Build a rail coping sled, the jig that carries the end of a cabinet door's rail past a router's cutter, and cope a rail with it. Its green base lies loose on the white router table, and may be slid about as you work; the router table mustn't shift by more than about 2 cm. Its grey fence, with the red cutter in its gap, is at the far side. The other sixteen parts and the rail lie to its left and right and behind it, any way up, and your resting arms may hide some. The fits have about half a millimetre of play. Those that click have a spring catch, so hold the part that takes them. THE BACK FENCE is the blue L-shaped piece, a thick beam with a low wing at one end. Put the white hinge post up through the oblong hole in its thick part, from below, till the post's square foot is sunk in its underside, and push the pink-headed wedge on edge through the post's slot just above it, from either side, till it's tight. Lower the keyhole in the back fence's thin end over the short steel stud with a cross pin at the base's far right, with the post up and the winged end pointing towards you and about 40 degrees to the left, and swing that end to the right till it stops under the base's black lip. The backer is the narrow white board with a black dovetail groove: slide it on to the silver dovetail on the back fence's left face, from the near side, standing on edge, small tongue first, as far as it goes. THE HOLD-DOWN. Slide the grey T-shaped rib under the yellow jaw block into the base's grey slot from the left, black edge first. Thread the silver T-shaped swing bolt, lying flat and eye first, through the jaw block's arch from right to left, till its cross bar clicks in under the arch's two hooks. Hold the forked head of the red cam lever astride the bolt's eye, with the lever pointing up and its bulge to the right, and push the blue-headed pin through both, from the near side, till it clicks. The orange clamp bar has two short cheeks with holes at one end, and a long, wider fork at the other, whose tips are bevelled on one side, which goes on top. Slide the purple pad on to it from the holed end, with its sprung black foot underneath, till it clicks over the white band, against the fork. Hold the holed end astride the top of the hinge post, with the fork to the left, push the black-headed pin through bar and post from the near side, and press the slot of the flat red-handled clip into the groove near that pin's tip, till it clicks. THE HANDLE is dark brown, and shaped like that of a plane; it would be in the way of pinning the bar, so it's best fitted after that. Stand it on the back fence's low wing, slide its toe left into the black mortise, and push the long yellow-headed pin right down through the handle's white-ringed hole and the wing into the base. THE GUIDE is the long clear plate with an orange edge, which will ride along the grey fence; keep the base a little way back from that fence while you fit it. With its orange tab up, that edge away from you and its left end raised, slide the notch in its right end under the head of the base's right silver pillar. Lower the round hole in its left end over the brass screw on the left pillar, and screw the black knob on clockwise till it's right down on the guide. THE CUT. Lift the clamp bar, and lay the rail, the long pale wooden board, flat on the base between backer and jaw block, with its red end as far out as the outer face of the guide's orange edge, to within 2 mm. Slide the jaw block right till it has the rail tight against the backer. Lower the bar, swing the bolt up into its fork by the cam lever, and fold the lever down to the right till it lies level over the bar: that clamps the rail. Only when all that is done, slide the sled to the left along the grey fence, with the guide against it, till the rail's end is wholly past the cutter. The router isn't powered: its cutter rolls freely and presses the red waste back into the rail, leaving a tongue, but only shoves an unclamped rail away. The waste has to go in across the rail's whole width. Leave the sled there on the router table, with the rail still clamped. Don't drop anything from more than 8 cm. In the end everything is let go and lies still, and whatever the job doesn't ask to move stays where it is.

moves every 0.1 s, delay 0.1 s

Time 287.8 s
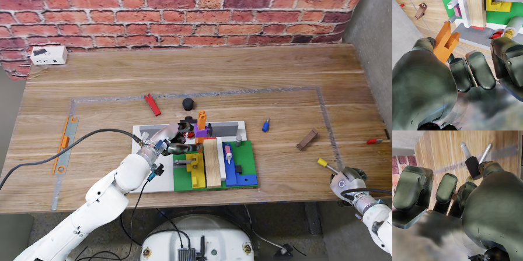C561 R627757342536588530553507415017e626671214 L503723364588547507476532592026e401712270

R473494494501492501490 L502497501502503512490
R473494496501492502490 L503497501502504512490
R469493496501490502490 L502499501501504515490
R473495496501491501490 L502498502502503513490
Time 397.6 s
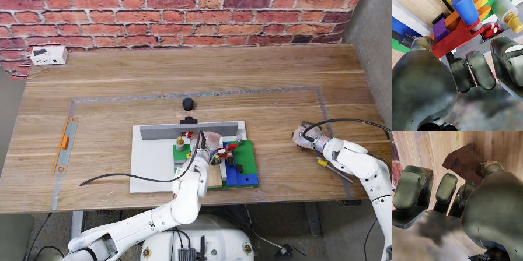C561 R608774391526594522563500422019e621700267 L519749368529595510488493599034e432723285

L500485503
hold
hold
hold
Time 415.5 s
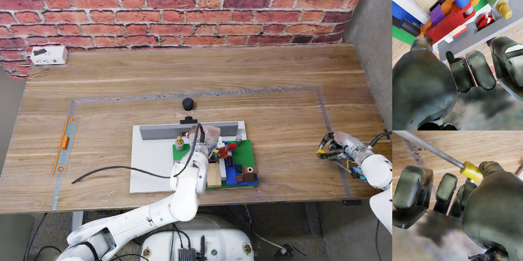C561 R606749368434572523451482415017e625693239 L518743368530595512488492599034e432721288

R480459497501494516490
R479461498502494516490
R478465497503494516490
R478468497503494516490
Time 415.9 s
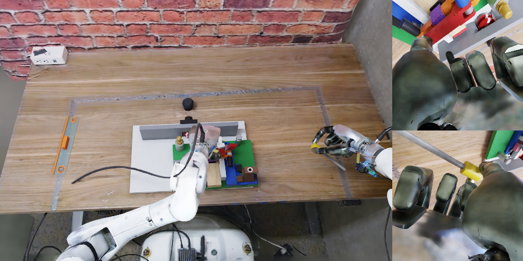C561 R596734365417554515465472411017e624695239 L518743368530595512488492599034e432721288

R477471496503495517490
R476472496504495517490
R476475495504495517490
R475477495505495517490
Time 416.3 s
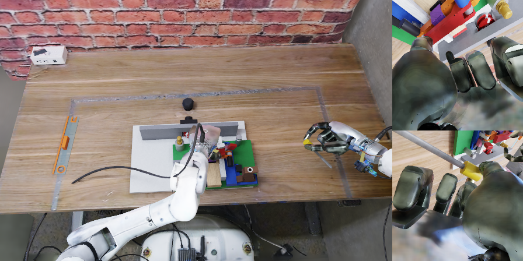C561 R585722363405531509480468407017e622699239 L518743368530595512488492599034e432721288

R474480495505496517490
R473482495505497517490
R472484494506497517490
R470485494507497517490
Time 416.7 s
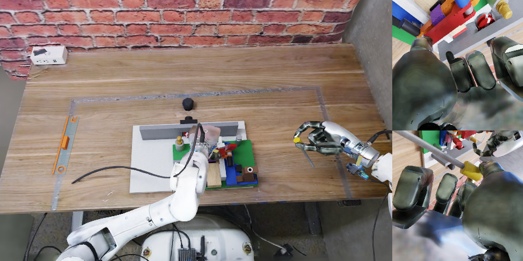C561 R575714360400506505493471405017e616706238 L518743368530595512488492599034e432721288

R470488494508497517490
R470490494508498517490
R470494494508499517490
R469496494508500516490
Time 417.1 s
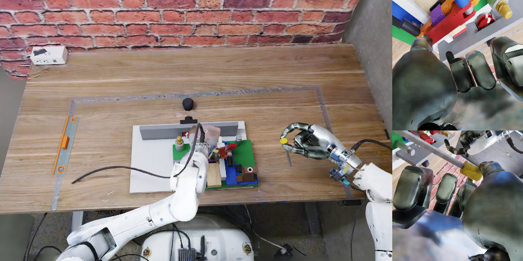C561 R563709356402482501502481402017e607714236 L518743368530595512488492599034e432721288

R471502494508501515490
R475505495508501513490
R479507497506501511490
R483505498504500509490
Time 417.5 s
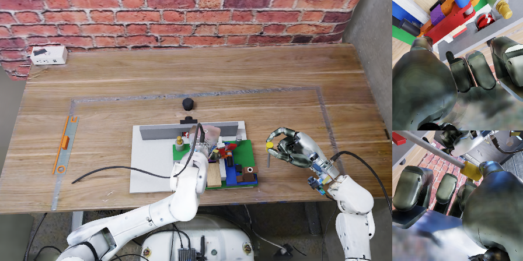C561 R553709354407463500504492400017e595722234 L518743368530595512488492599034e432721288

R487505498503500506490
R490504498503501505490
R491504499503501504490
R492504499502500504490
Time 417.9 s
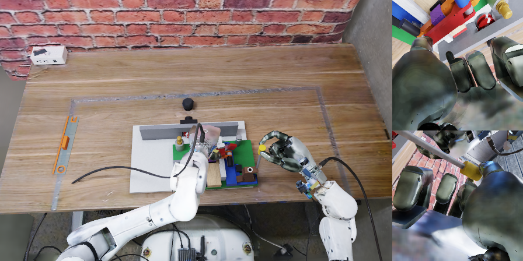C561 R549711352411455499503497400017e588725234 L518743368530595512488492599034e432721288

R493503499502500504490
R493502499502500504490
R493502499502500503490
R496501500
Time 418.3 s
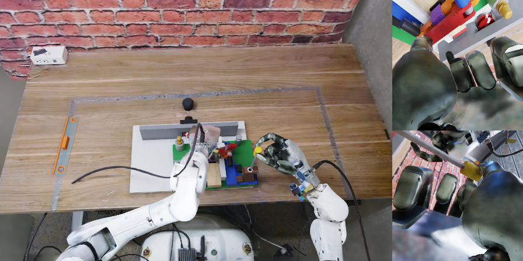C561 R546713352413450498503499400017e584727235 L518743368530595512488492599034e432721288

R498500501
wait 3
R500499500
R501498499500500499490
R501498499
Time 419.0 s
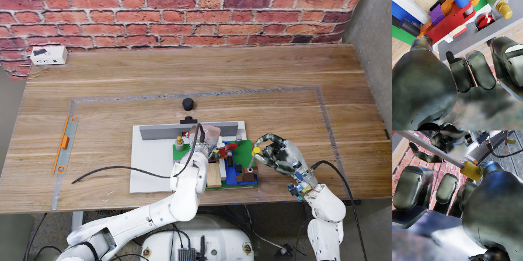C561 R545713352414450497503500400017e583727235 L518743368530595512488492599034e432721288

hold
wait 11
R501500500
R501500500500500499490
hold
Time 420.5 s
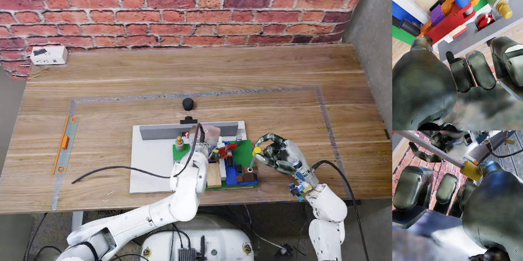C561 R546712351413450497503500400017e584727235 L518743368530595512488492599034e432721288

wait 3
R500502499
R500505499
R500507499
R500507500
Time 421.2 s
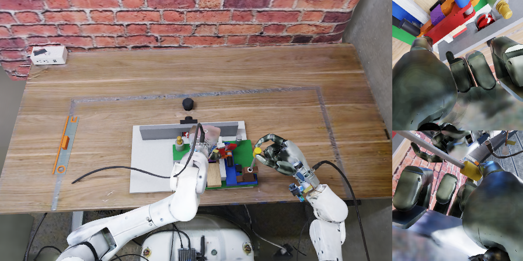C561 R546713351413451498503500400017e584727235 L518743368530595512488492599034e432721288

R499506500
R499506500
R499507500
R499507501
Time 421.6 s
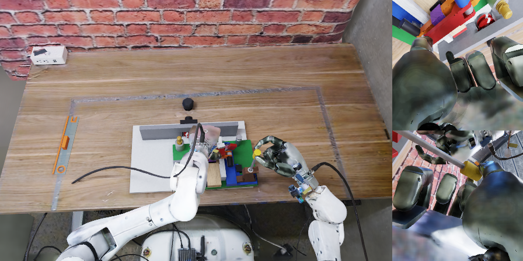C561 R546716351413451498503500400017e584727235 L518743368530595512488492599034e432721288

R499507501
R499506500
R499504500
hold
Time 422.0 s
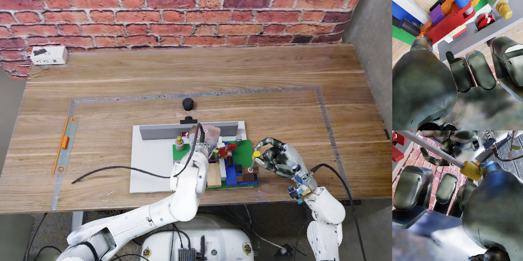C561 R546719351413451498503500400017e583727236 L518743368530595512488492599034e432721288

hold
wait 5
R500503500
R500506500
R500507500500499500490
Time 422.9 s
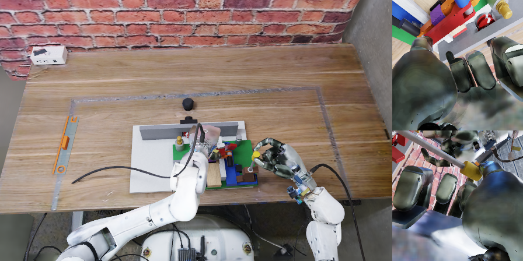C561 R546719351413451497503500400017e583728237 L518743368530595512488492599034e432721288

R500507500
R501505501
R501505501
R500506500
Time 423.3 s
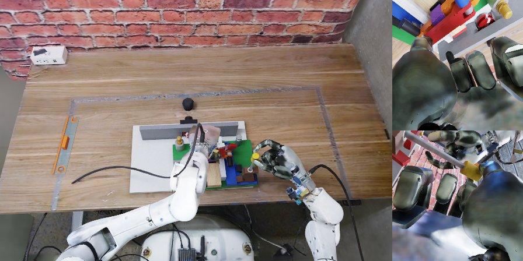C561 R546722351413451497504500400017e583728238 L518743368530595512488492599034e432721288

R500507500
R501507500
R501505500
R501505501
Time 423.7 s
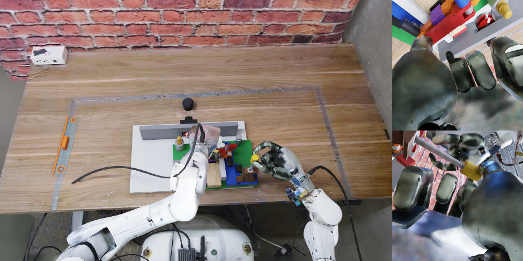C561 R546725351413451497504500400017e582728239 L518743368530595512488492599034e432721288

R500506501
R500507500
R500507500
R501505501
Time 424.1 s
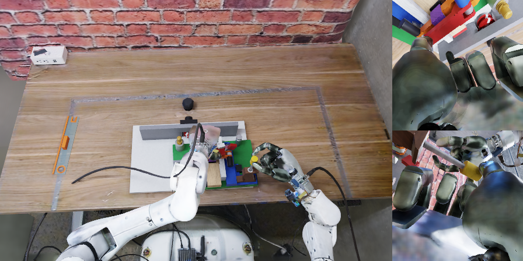C561 R546727351413451497504500400017e581729240 L518743368530595512488492599034e432721288

R501505501
R500506500
R500507500
R500507500
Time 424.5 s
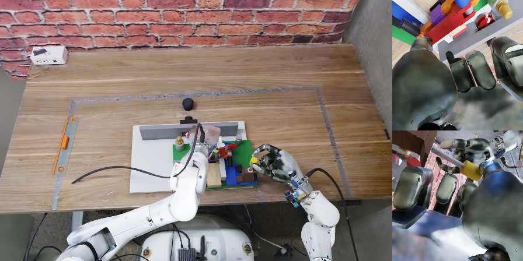C561 R546730351413451497504500400017e581729241 L518743368530595512488492599034e432721288

R501505501
R501505501
R501506500
R500507500
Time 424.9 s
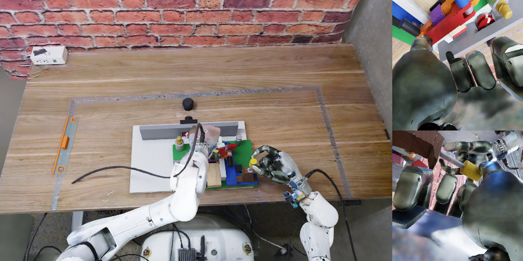C561 R546732351413451496504500400017e580729243 L518743368530595512488492599034e432721288

R500506501
R500506501
R501507500e505500506
R501505500e506499505
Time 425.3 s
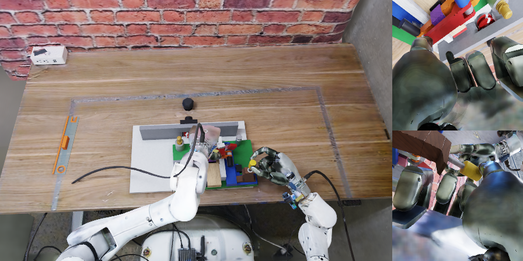C561 R546735351413451497504501400017e580730244 L518743368530595512488492599034e432721288

R500506501
R500507501
R501505500
R501505500
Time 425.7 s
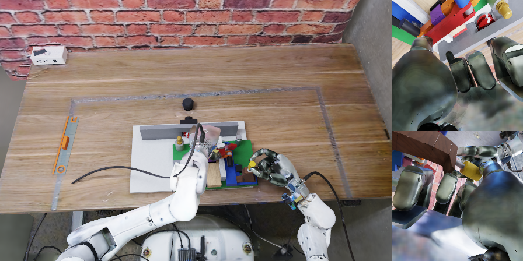C561 R546737351413451496504500400017e581730246 L518743368530595512488492599034e432721288

R500506500500499500490
R500506501e505499507
R500506501501500501490
R500507500
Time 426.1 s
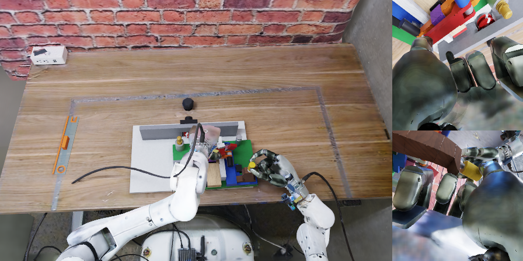C561 R546739351413451496504501400017e581730248 L518743368530595512488492599034e432721288

R500505501
R501504501499500499490
R501506500e508498501
R501505500e509498501
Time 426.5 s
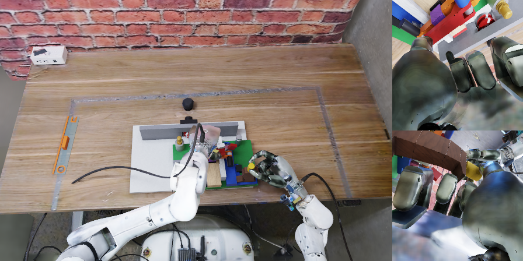C561 R546741351413451495504501400017e581730250 L518743368530595512488492599034e432721288

R500503500
R500502500
R501502500
R501502500
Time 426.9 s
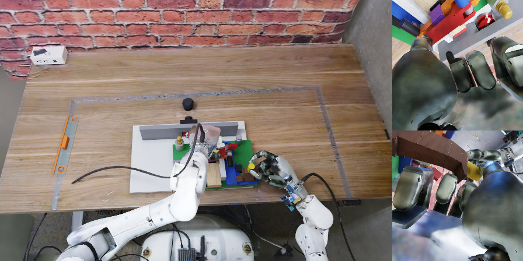C561 R546742351413451495504501400017e583729250 L518743368530595512488492599034e432721288

R501502500
R501502500
R501502500
R500502500
R500502500499500500518
R500502500499500500518
R500502500499500500511
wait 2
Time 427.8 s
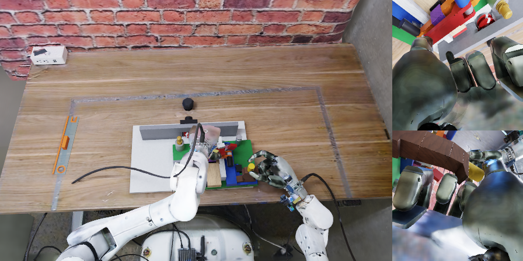C561 R546742351413451496505500400028e583729250 L518743368530595512488492599034e432721288

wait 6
L485499503500500502531
L471499505500501504531
L463497509500501504514
L463496509500501504500
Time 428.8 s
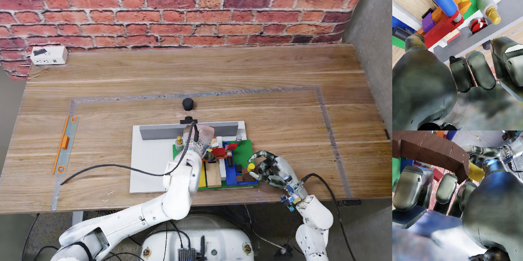C561 R546742351413451496505500400028e583729250 L512743369527596510489493599063e426719288

L462496510501500504500
L463497510501501504500
L463499509500501505500
L461500509500500505500
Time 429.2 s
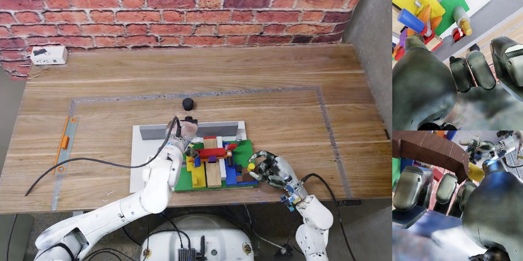C561 R546742351413451496505500400028e583729250 L497743372522597509491493599064e414715286

L463500509500500504500
L462501508500501504500
L462501508500501505500
L461501508500500505500
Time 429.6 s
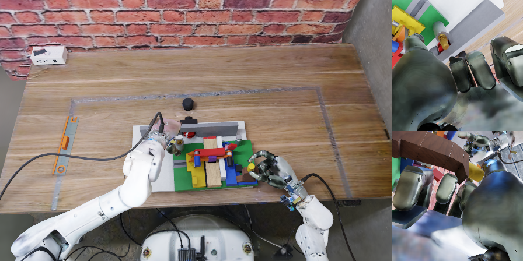C561 R546742351413451496505500400028e583729250 L482744374516598507493494600064e404709283

L463502508500501504500
L462503508500501505500
L461503509500500505500
L462504509500500505500
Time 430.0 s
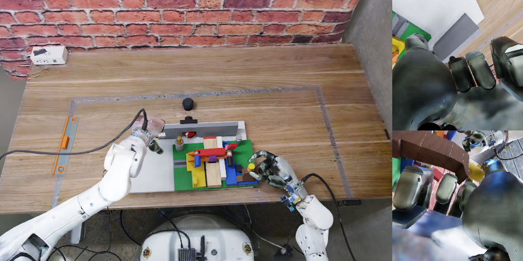C561 R546742351413451496505500400028e583729250 L468745376510599506495494600064e395702279

L461504508500500505500
L462505507500501505500
L461505508500501505500
L461506508500500505500
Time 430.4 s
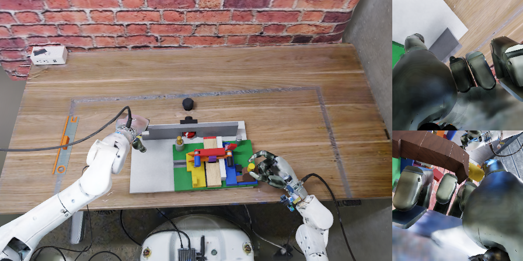C561 R546742351413451496505500400028e583729250 L454747379504600506497494600064e388694275

L461506508500500505500
L462507507499501504500
L461506507499501505500
L461506508500500505500
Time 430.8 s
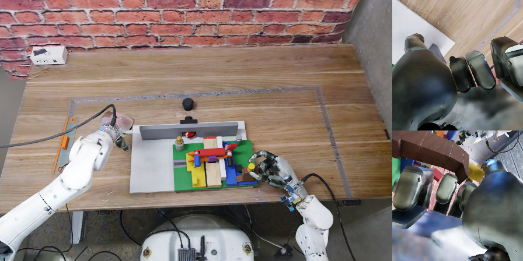C561 R546742351413451496505500400028e583729250 L439749381498600505499495600064e383687271

L463507507499500504500e495494492
L462508506499501505500e497497492
L462508507499500504500
L462508507499500504500
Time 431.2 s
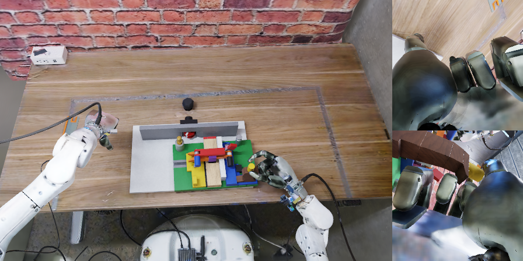C561 R546742351413451496505500400029e583729250 L425752384492600504501496600064e381684268

L462508507499500505500
L463508507500501505500
L464509507500501504500e501505496
L462510506499500504500e502509496
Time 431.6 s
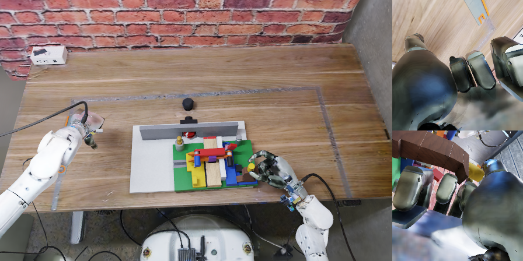C561 R546742351413451496505500400029e583729250 L410754386486599504503497600064e380681268

L464511505499500503500
L465510507499501504500
L464511507499501505500
L467510507499500504500e504509503
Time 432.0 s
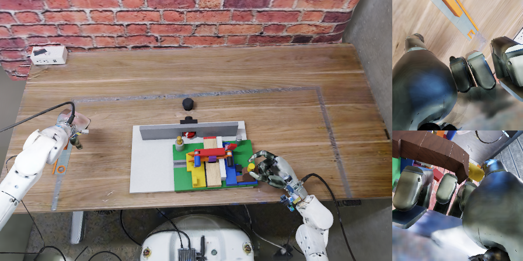C561 R546742351413451496505500400029e583729250 L396759388480598502504499600064e381682267

L480507504e504512501
L485506503500500500500
L485506503500500501500
L484507502500500502500
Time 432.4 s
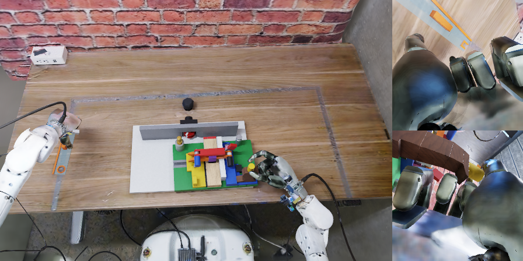C561 R546742351413451496505500400029e583729250 L387761390477597502505499600064e382685268

L489505503
L491505502499500501500e504508502
L493504502e504509502
L495502502
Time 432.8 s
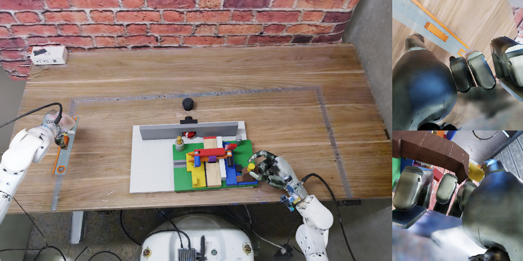C561 R546742351413451496505500400029e583729250 L382763390474597501505500600064e382686269

L493502502500500501500
L493502502
L496503502
L498502501
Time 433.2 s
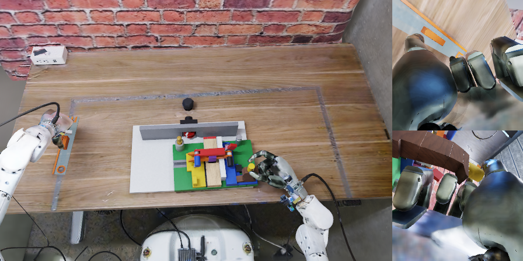C561 R546742351413451496505500400029e583729250 L379764391473596501505500600064e383687270

hold
hold
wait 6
L498511500
L496519500
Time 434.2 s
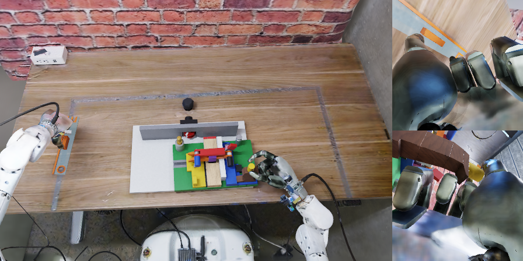C561 R546742351413451496504500400029e583729250 L378765391473596501505500600064e383687270

L496522499
L497517500
L497512500
L497510500
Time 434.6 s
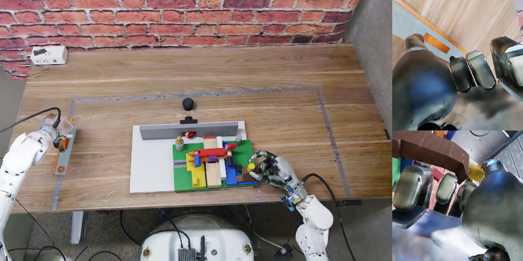C561 R546742351413451496504500400029e583729250 L377772391474596501505500600064e385690271

L497509500
L498507500
L498507500
L498507500
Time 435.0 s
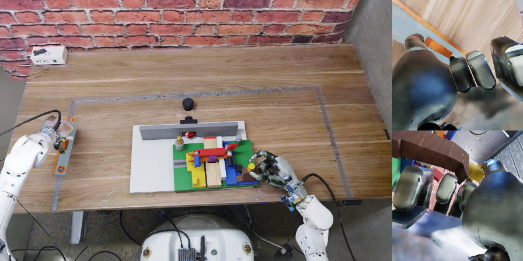C561 R546742351413451496504500400029e583729250 L376775391474596501505500600064e385691272

L498507500
L499504500500500500460
L500501500500500500460
L500500500500500500460
